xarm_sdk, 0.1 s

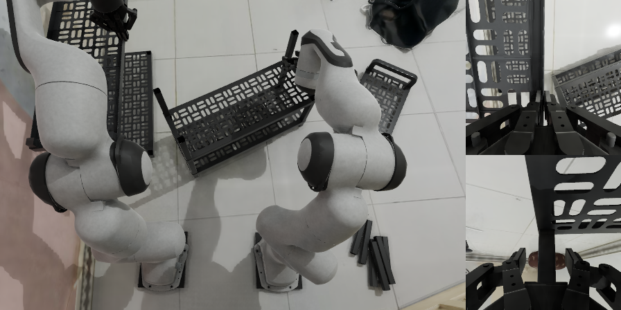R 700 -267 273, 73 38 -57, -46 89 0, 50. L 561 279 531, -1 0 -100, 9 -100 0, 4. Camera -50 -39 1190, 35 0 -94, 1 -100 1
right.set_servo_cartesian([699.7, -266.8, 272.9, -179.8, 55.2, -152.6])
right.set_gripper_position(499)
left.set_servo_cartesian([561.2, 278.8, 531.1, 179.9, 0.8, 5.1])
left.set_gripper_position(37)

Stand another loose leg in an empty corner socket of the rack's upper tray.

right.set_servo_cartesian([684.9, -272.4, 285.8, -179.8, 55.1, -152.5])
left.set_servo_cartesian([561.3, 278.8, 531.1, 180.0, 0.8, 5.1])
left.set_gripper_position(0)
